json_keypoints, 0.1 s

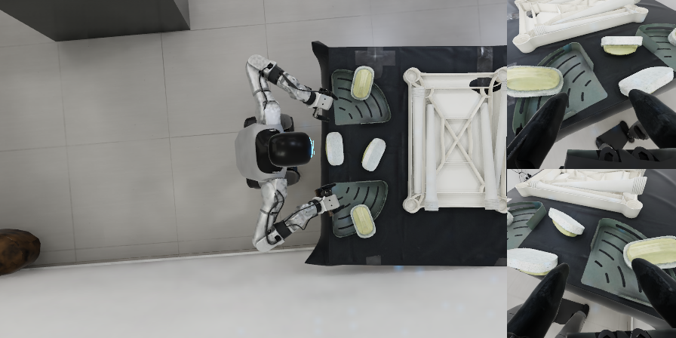R 231 -191 139, 80 22 -55, 28 -96 2, 78. L 241 147 136, 75 -38 -55, -45 -89 -1, 78. Camera -5 -26 1987, -4 -2 -100, 99 -9 -4
{"right": {"points": [134.9, -218.1, 205.1, 217.4, -144.2, 137.9, 245.1, -238.2, 139.9]}, "left": {"points": [151.0, 191.9, 202.0, 218.4, 103.2, 135.9, 263.0, 190.4, 136.8]}}

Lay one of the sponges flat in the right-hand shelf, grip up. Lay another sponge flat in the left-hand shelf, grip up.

{"right": {"points": [151.3, -216.7, 206.7, 235.3, -144.9, 139.0, 259.8, -239.8, 139.8]}, "left": {"points": [179.8, 186.4, 206.6, 247.2, 98.5, 139.3, 290.3, 186.5, 138.9]}}
